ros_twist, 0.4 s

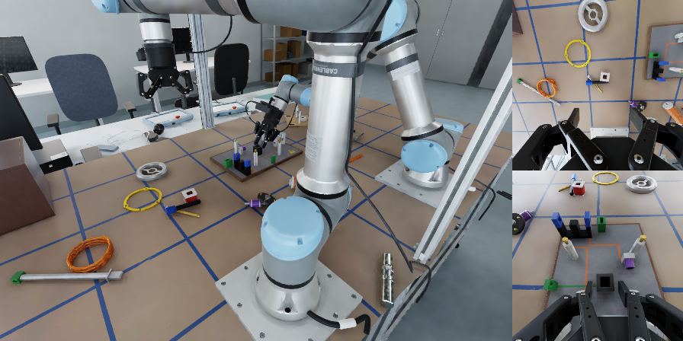R 565 -12 61, -2 58 -82, 100 2 0, 47. L 480 395 337, -13 8 -99, -5 -100 -7, 87. Camera -235 641 579, 66 -52 -54, -63 -78 -1

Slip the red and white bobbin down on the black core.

right_twist: {linear: {x: 0.000, y: 0.005, z: -0.008}, angular: {x: 0.00, y: 0.00, z: 0.00}}
right_gripper: {position: 0.046}
left_twist: {linear: {x: 0.000, y: 0.000, z: 0.000}, angular: {x: 0.00, y: 0.00, z: 0.00}}
left_gripper: {position: 0.088}
